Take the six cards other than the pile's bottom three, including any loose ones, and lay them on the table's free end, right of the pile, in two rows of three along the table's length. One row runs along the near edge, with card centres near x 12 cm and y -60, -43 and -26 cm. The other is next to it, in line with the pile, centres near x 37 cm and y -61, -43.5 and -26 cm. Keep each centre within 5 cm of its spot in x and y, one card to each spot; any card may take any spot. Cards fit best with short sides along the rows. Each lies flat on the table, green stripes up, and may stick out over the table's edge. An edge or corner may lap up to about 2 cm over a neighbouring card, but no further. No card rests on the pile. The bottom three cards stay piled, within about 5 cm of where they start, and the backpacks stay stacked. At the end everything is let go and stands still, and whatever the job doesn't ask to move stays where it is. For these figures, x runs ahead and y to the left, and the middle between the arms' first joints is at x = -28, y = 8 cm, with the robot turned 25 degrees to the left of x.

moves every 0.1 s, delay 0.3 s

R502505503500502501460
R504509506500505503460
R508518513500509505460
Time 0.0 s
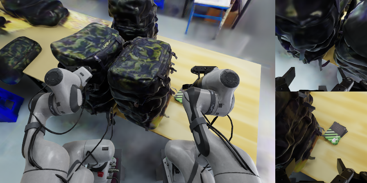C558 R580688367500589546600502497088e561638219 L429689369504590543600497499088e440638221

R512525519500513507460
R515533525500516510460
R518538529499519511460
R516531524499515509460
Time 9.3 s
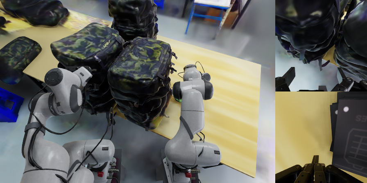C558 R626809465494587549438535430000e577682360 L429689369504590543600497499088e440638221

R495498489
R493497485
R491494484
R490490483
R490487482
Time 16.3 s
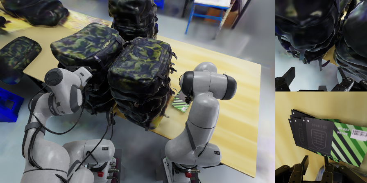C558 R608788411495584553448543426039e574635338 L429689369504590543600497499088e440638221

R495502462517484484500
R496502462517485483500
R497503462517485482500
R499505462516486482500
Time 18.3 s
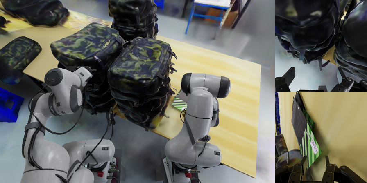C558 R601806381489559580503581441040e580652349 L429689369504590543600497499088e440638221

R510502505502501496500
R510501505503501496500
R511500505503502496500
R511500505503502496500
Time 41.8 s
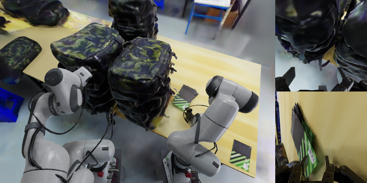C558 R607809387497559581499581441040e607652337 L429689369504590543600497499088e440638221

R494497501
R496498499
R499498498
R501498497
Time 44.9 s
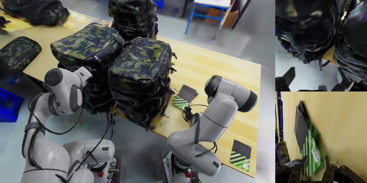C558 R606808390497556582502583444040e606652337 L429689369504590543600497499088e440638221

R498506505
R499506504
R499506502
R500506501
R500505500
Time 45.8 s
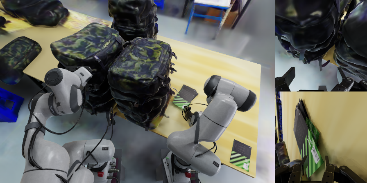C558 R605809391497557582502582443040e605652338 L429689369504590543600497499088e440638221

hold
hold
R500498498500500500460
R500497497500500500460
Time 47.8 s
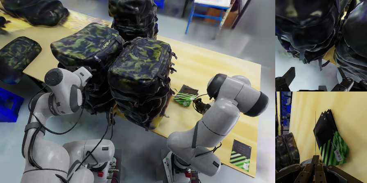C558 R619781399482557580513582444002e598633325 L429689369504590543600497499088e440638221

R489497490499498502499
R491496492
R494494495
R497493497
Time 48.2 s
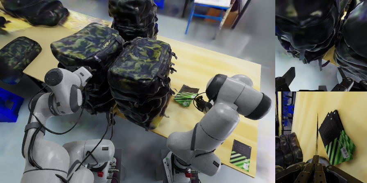C558 R618774398483557580513582444001e594627319 L429689369504590543600497499088e440638221

R499494499
R500496499
hold
hold
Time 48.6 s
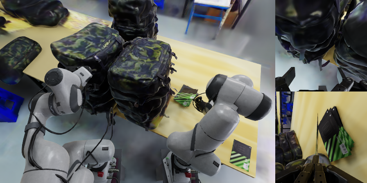C558 R616774396480558579513581444001e593627319 L429689369504590543600497499088e440638221

R502502500
R502502500
R501502501
hold
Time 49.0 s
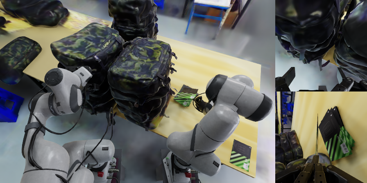C558 R616773396481558579513582444001e593626318 L429689369504590543600497499088e440638221

R500502501
R500502501
R500502501
R500502501
R507502497
R514502492
R527502485
R537501481
R533501484
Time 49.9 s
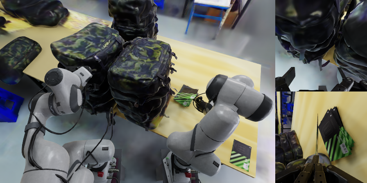C558 R616773395481558579514581444001e593626317 L429689369504590543600497499088e440638221

R535501484501502501499
R535502484
R538502482
R530502487
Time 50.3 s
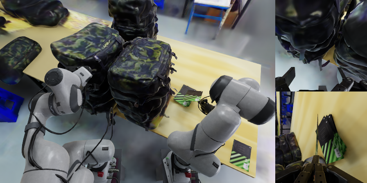C558 R626773389481558579514581443001e596626315 L429689369504590543600497499088e440638221

R532502486501501500499
R534503485
R539502483501501501499
R533502487
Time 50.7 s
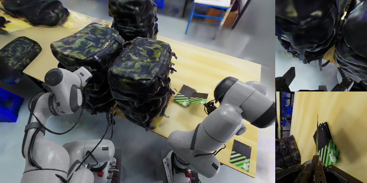C558 R636773383482558579513581443001e600627314 L429689369504590543600497499088e440638221

R535502485
R536503484502501501499
R540502482
R533502486
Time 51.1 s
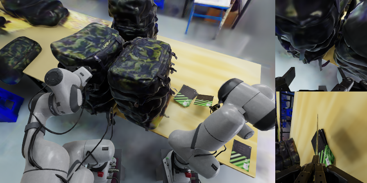C558 R646773378483559579512581443001e604629312 L429689369504590543600497499088e440638221

R535502486
R536503485501501501499
R541502483
R534502487
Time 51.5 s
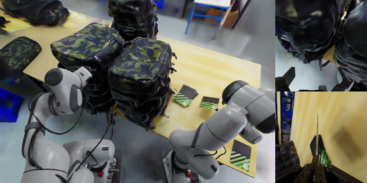C558 R656773372484558580512581443001e608631311 L429689369504590543600497499088e440638221

R535502486
R537503485
R541502482501500501499
R535502486
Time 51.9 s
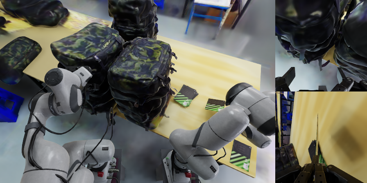C558 R667773366486558580511581443001e612634310 L429689369504590543600497499088e440638221

R536502485
R537502485501500501499
R542502483
R535502487
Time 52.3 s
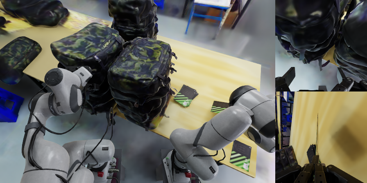C558 R677773360486558580510581443001e617637309 L429689369504590543600497499088e440638221

R537502485501500501499
R538503484
R542502482501500501499
R536502487
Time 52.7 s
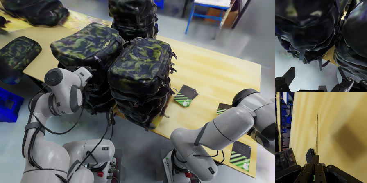C558 R687773354487558580510581442001e621641307 L429689369504590543600497499088e440638221

R537502486
R539502485502500501499
R543502482
R536502486
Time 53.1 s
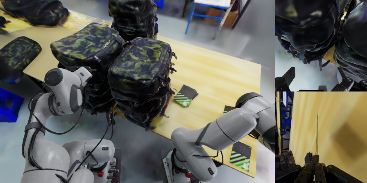C558 R698773348488559580509581442001e626645305 L429689369504590543600497499088e440638221

R537502485
R539502485501499500499
R544502483
R536502487
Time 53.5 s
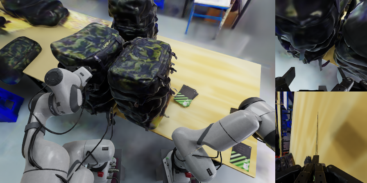C558 R708773342489558581508581442001e631651303 L429689369504590543600497499088e440638221

R536507485501499501499
R537512484
R532512488
R526524491
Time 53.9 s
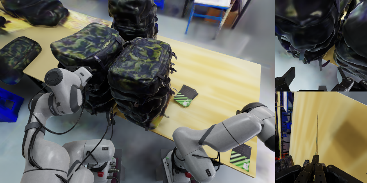C558 R718774336491558581507581442001e635657300 L429689369504590543600497499088e440638221

R520534494
R514529499e513535488
R511533499e512537487
R510535496
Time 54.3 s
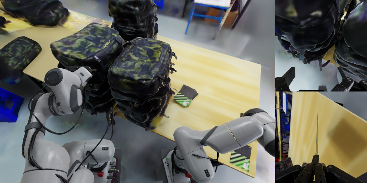C558 R726779330491559580507581442001e640666296 L429689369504590543600497499088e440638221

R511526497
R510532494
R509537493
R509532496
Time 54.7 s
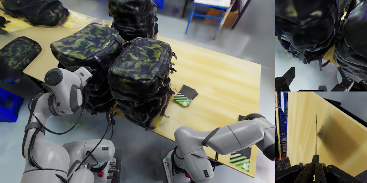C558 R727788328489558581505582442002e643675293 L429689369504590543600497499088e440638221

R508534498
R508532500501499497497
R508530501501499497497
R508524503501499497496
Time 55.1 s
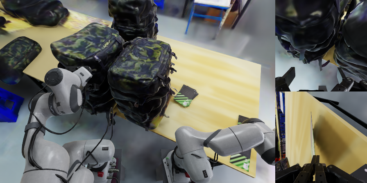C558 R728795325489558581504582442003e644681291 L429689369504590543600497499088e440638221

R509522504501499497496
R509519504501499497496
R509518505501499497496
R509517505501499497496
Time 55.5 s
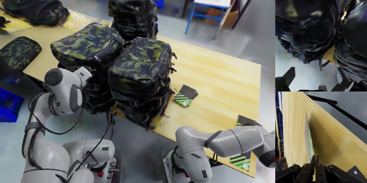C558 R728802323489558581504581442004e645687289 L429689369504590543600497499088e440638221

R509516504501500497496
R508516504501500497495
R508515504501500497495
R509512505501500497495
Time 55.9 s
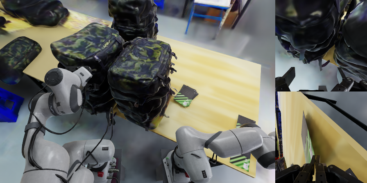C558 R728806322488558581505581442005e645691288 L429689369504590543600497499088e440638221

R509509505501500497495
R509507506501500497495
R509506506501500497495
R509505506501500497495
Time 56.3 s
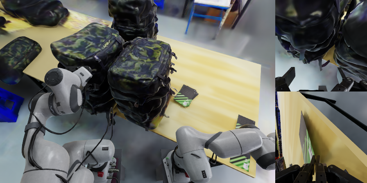C558 R728808322488558581505581442005e646693287 L429689369504590543600497499088e440638221

R508505505501500497495
R507505505501501497495
R506504503
R505503501
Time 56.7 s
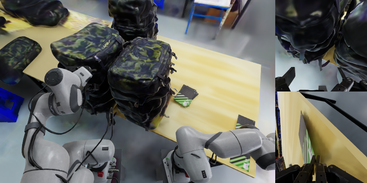C558 R728809322488558581506581442005e646694287 L429689369504590543600497499088e440638221

R504502500
R504500499
R503499499
R502499499
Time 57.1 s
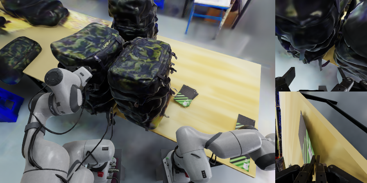C558 R729810324489557581507582443005e646696287 L429689369504590543600497499088e440638221

hold
hold
hold
hold
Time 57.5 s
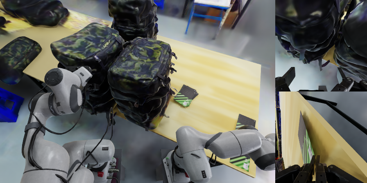C558 R730810324490557581507582443005e646696287 L429689369504590543600497499088e440638221

R499497497500500501535
R499495495500500501535
R499493493500500501533
R497490493501499501525
R497488489501498501516
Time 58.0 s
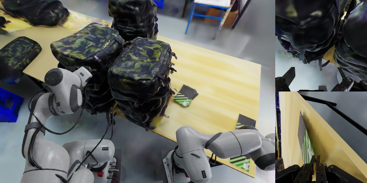C558 R730810323491558581507582443011e646696287 L429689369504590543600497499088e440638221

R497486484501498501507
R497483482501498501500
R496480481502497502500
R494470485502496502500
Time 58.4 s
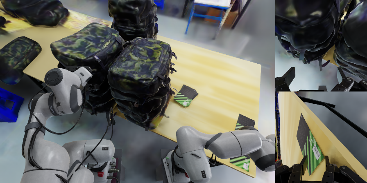C558 R731810321492559581507581442040e646696286 L429689369504590543600497499088e440638221

R491460488502496502500
R485452497502496503500
R478447506501496504500
R466456520500498506500
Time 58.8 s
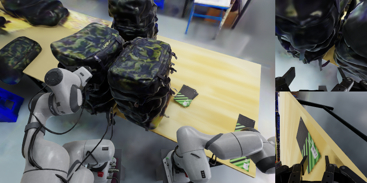C558 R734808315494559581507581441040e646694284 L429689369504590543600497499088e440638221

R456466531498499508500
R452476536498500508500
R451483538496502508500
R451486538496503507500
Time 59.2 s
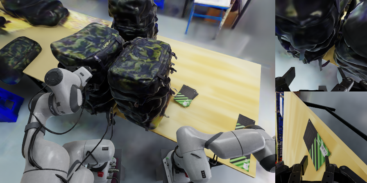C558 R734798316494559581506581442040e645685286 L429689369504590543600497499088e440638221

R452486539497505507500
R461485529499505506500e484457519
R462485530499505506500e483459517
R462484532499505506500
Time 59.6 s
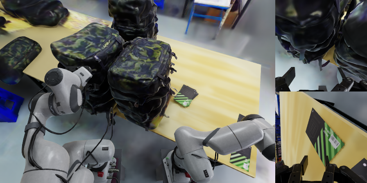C558 R723797327492562578502578437040e642675295 L429689369504590543600497499088e440638221

R460484537499506506500
R465484532500504505500
R463485534499504505500
R462486535499505505500
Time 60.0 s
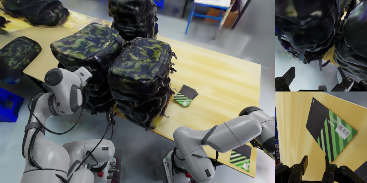C558 R714797336493566575496575434040e638666302 L429689369504590543600497499088e440638221

R460486538499506506500
R465486532499504505500
R464486533499504505500
R463486534499505505500
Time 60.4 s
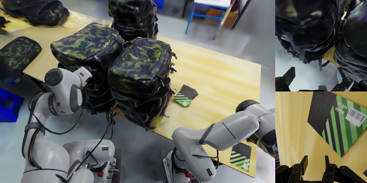C558 R708797344494568574491573432040e635661307 L429689369504590543600497499088e440638221

R460486538499505506500
R465487530499504505500
R464487532499504505500
R464487533499505506500
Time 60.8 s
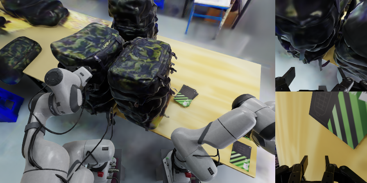C558 R700797353495570571486570430040e630657312 L429689369504590543600497499088e440638221

R461487537499505506500
R466487530499504505500
R465487531499504505500
R464488532499504505500
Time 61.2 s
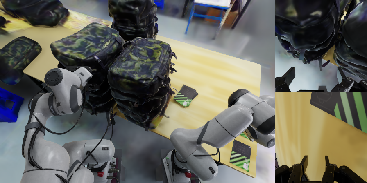C558 R692797362495572569481567429040e626653317 L429689369504590543600497499088e440638221

R461488536499505506500
R466488529499504505500
R465489530499504505500
R464489532498504505500
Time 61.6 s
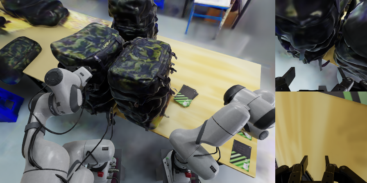C558 R685797372495574567476565427040e621651321 L429689369504590543600497499088e440638221

R461489535498505506500
R467489529499503505500
R466489530499503505500
R466489531499504505500
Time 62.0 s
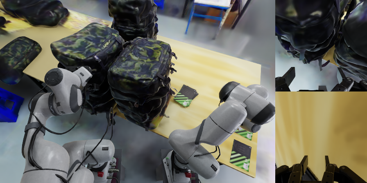C558 R677797381496576565471561426040e617649325 L429689369504590543600497499088e440638221

R463490534498505505500
R467490527499504504500
R466490529498503505500
R466490531498504505500
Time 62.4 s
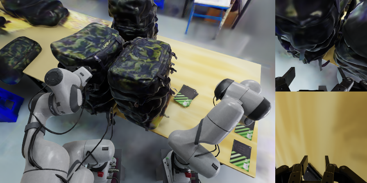C558 R669797390496578563466558426040e613648328 L429689369504590543600497499088e440638221

R464490534498505506500
R470490529499504504500
R470491531499503504500
R471492533499504504500
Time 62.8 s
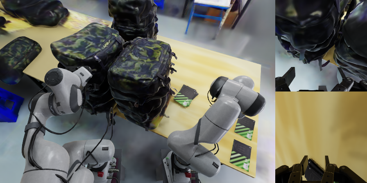C558 R661797398495580560462554425040e608648332 L429689369504590543600497499088e440638221

R469492537498505505500
R474493531499504504500
R472495533498503504500
R471497534498503505500
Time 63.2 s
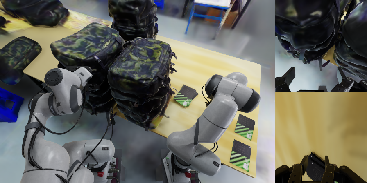C558 R653796407495582558457550425040e604647335 L429689369504590543600497499088e440638221

R469499538497504505500
R474501530498502504500
R473502532497502504500
R472503533497502505500
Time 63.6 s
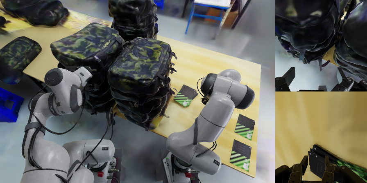C558 R644794417495583556451546426040e599648339 L429689369504590543600497499088e440638221

R470503538496503505500
R474503531497502504500
R474503531497502504500
R476504528497502504500
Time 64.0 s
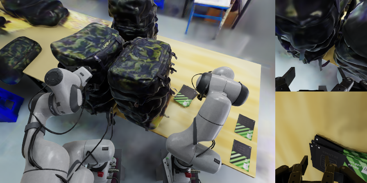C558 R637794425494584553447543427040e595649342 L429689369504590543600497499088e440638221

R478503526497502504500
R479503524498501503500
R483503519498500503500
R485503516499500503500
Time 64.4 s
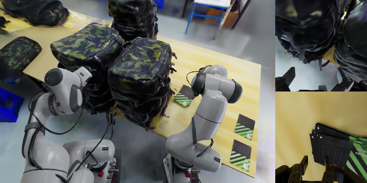C558 R631794433494586551443539427040e592651345 L429689369504590543600497499088e440638221

R488503513
R489503512499500502500
R489503511
R488503511498499502500
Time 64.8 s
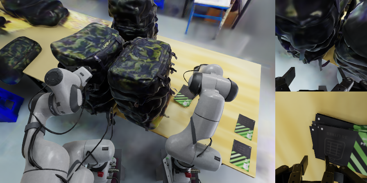C558 R626794438493586550441537428040e589653347 L429689369504590543600497499088e440638221

R487503511
R488503510498499502500
R490503507
R493503504
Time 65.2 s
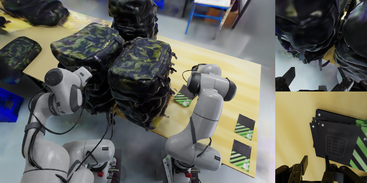C558 R625794441493587550440536429040e588654348 L429689369504590543600497499088e440638221

R495502503
R496502502
R495502502
R494502502
